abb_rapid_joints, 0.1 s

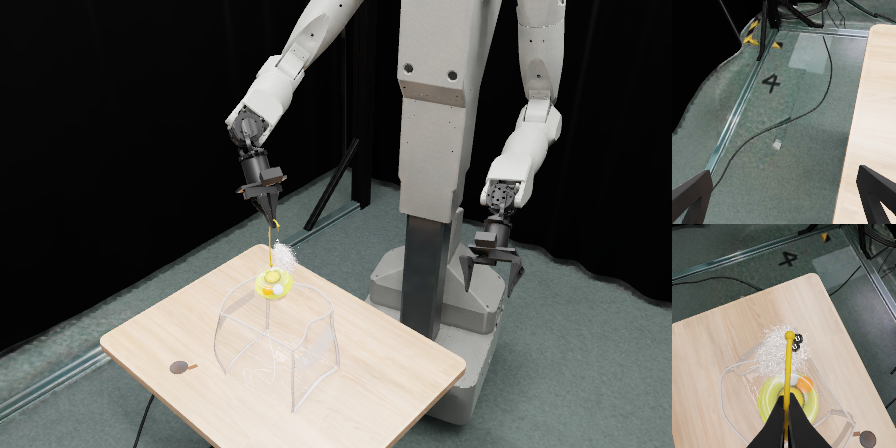R joints -32 -27 27 77 2 -48 51, 733 -156 469, 40 49 -78, 76 -65 -1, 2. L joints -6 9 0 -96 -1 41 -1, 593 300 331, 76 11 -64, 0 -99 -17, 89. Torso joints -30. Base. Camera 1790 466 1300, -75 -34 -56, -41 91 0
T_ROB_R: MoveAbsJ [-32.4,-26.5,27.1,77.3,1.9,-47.6,51.4], vmax, fine, tool0;
T_ROB_R: g_MoveTo 2.2;
T_ROB_L: MoveAbsJ [-5.7,8.7,0.3,-96.3,-1.0,41.2,-0.6], vmax, fine, tool0;
T_ROB_L: g_MoveTo 89.4;
Set_torso [-30.0];
Set_base [0.0,0.0,0.0];

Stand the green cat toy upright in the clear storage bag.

T_ROB_R: MoveAbsJ [-32.4,-26.5,27.1,76.1,1.9,-46.2,51.2], vmax, fine, tool0;
T_ROB_R: g_MoveTo 0.0;
T_ROB_L: g_MoveTo 89.3;
